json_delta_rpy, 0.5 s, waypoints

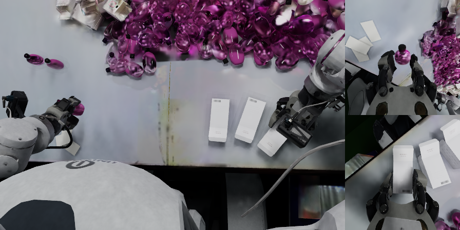R 206 -306 25, -56 44 -71, 62 78 0, 51. L 256 241 104, 44 0 -90, 77 -51 38, 38. Camera 154 -194 854, 11 21 -97, 2 -98 -21

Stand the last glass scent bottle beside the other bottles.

{"right": {"position": {"x": 0.0, "y": -0.3, "z": 9.5}, "rotation": {"roll": -0.4, "pitch": -0.2, "yaw": -0.7}, "grip": 0.55}, "left": {"position": {"x": 34.0, "y": 10.5, "z": 3.0}, "rotation": {"roll": 12.0, "pitch": -11.1, "yaw": -14.8}, "grip": 0.26}}
